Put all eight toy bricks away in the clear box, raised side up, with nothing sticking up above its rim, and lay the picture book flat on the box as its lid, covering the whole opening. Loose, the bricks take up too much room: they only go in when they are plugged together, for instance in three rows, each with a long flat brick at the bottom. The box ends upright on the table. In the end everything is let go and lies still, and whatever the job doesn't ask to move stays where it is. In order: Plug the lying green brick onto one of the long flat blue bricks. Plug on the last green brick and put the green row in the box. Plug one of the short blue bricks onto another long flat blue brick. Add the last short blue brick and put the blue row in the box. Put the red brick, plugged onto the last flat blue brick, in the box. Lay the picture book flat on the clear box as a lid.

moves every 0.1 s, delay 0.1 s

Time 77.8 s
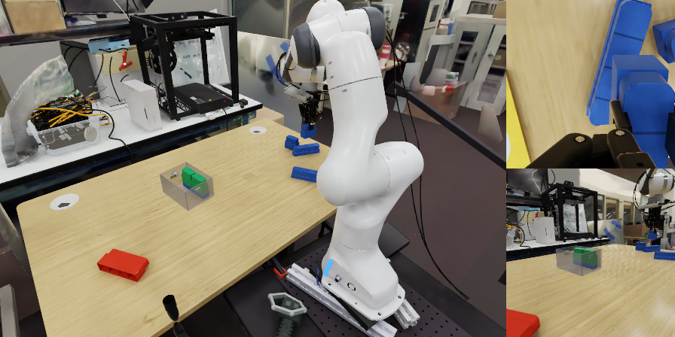C533 R564643548501600499454501589025e551532438

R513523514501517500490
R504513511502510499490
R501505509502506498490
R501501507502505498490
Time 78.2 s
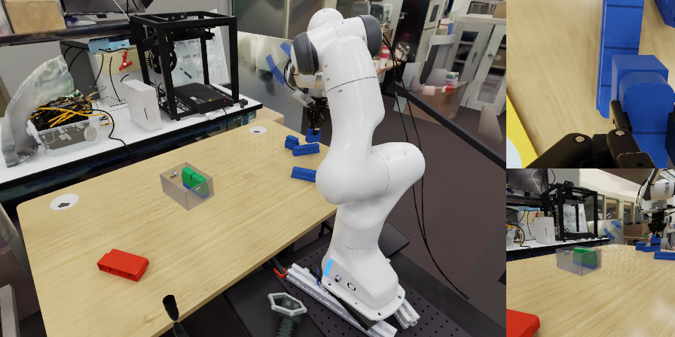C533 R569650550499600498468502595025e552537443

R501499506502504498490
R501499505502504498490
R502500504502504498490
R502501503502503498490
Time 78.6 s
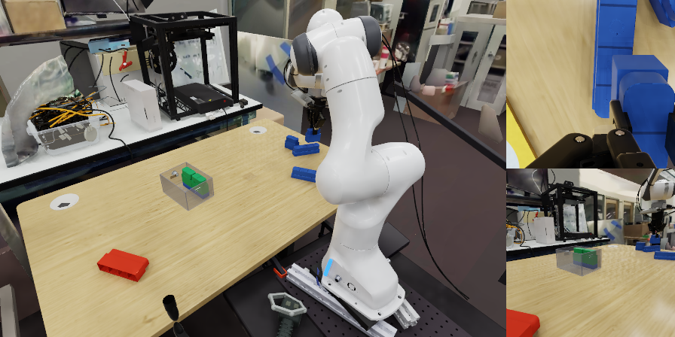C533 R569650551499600499469501595025e552537443

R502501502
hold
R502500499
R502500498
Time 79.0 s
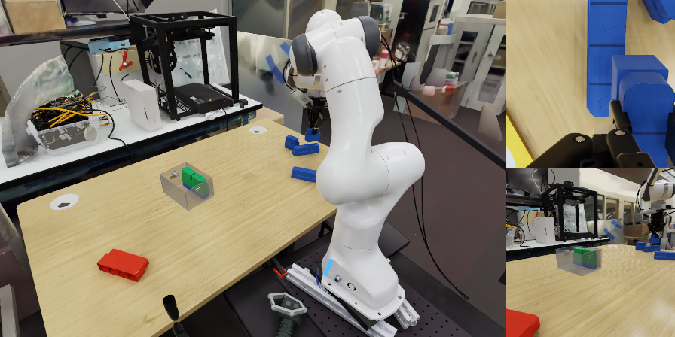C533 R569650552500600500472500596025e551537443

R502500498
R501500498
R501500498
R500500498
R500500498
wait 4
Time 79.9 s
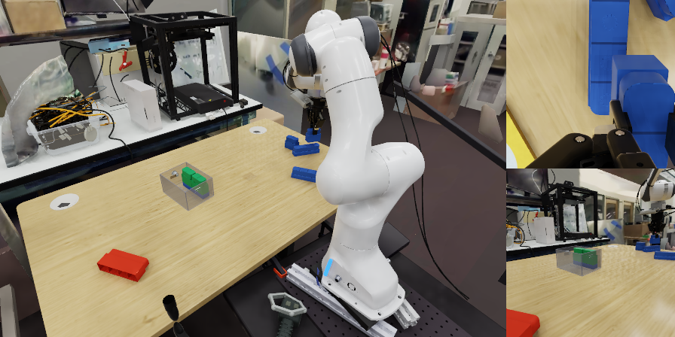C533 R569650552501600500472500596025e551537443

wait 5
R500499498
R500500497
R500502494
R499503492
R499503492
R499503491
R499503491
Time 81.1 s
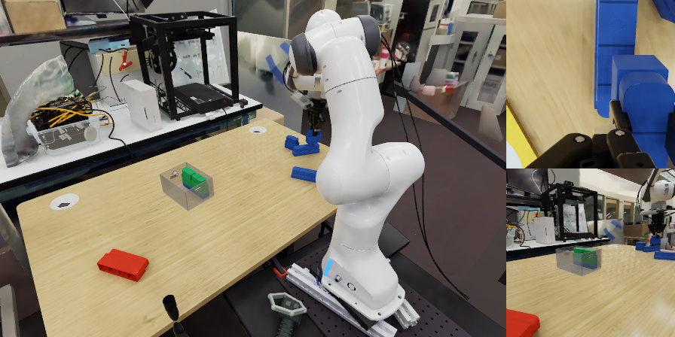C533 R569652550501600500472500596025e551537442

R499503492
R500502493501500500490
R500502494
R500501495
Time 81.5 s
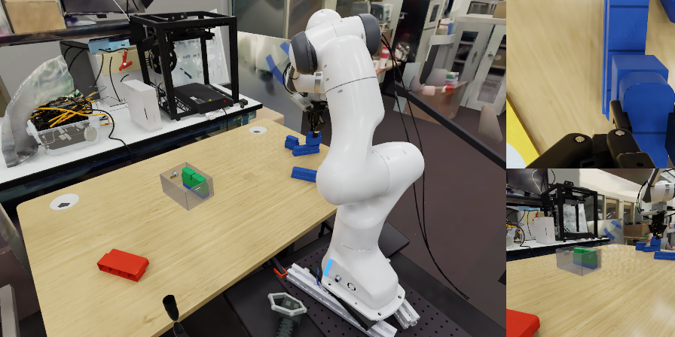C533 R569653548501600501472500596025e551536441

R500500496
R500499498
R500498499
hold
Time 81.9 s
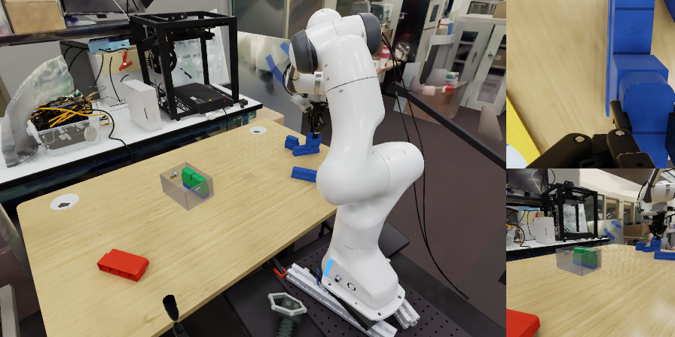C533 R569653548501600501472499596025e551535441

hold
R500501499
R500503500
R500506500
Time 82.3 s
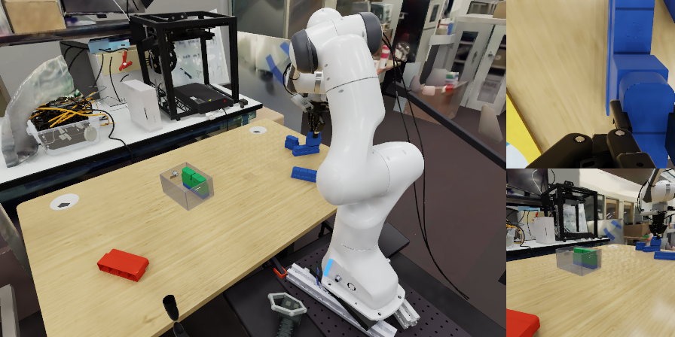C533 R569653547501600501472499596025e551535441

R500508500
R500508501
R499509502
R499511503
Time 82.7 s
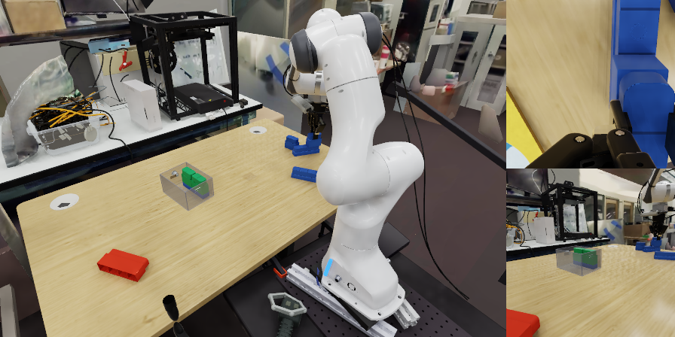C533 R570654547501600501472499596025e551535441

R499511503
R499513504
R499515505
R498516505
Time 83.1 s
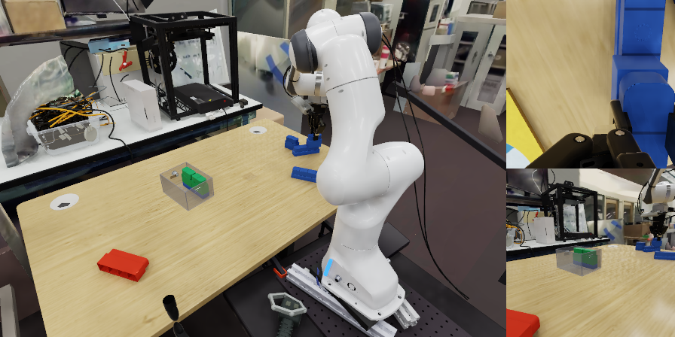C533 R570655546501600501472499596025e551535440

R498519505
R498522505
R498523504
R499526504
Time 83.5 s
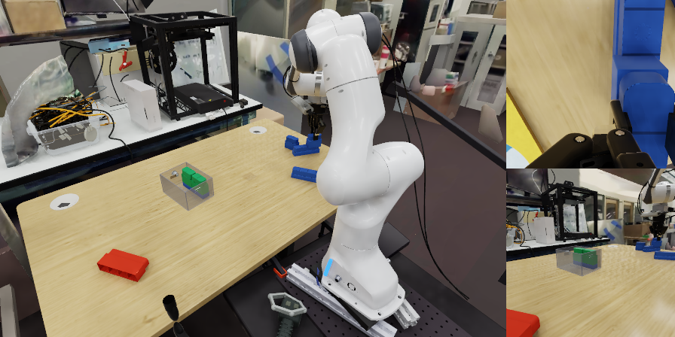C533 R570655546502600502472499596025e551535441

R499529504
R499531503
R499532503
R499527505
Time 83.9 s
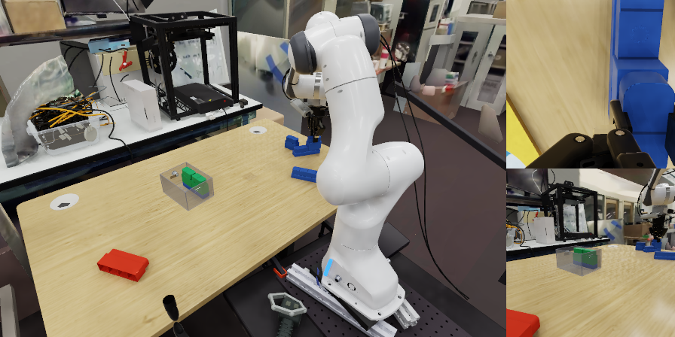C533 R570658546503600501472499596025e550536441

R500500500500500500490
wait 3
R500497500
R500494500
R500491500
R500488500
